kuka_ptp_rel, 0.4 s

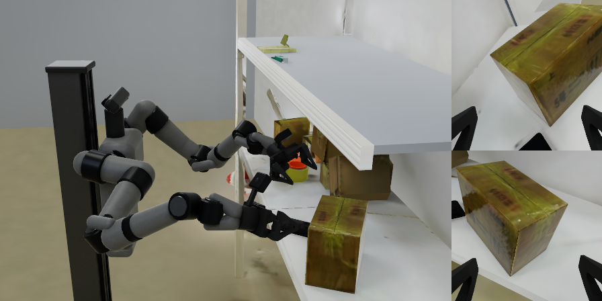R joints 7 73 53 -101 51 33 -61, 539 -484 208, 83 44 -33, 52 -84 18, 90. L joints -42 -3 -29 -105 6 56 -23, 620 -176 207, 60 -73 -32, -80 -52 -31, 90. Torso joints 365. Base. Camera 426 -1640 814, -2 94 -34, 100 2 0

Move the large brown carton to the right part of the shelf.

R: PTP_REL {A1 0.21, A2 0.00, A3 -0.26, A4 0.00, A5 0.00, A6 0.21, A7 -0.01}
R: GRIP(89.3)
L: PTP_REL {A1 0.20, A2 0.00, A3 0.00, A4 0.16, A5 0.00, A6 0.16, A7 -0.01}
L: GRIP(89.4)
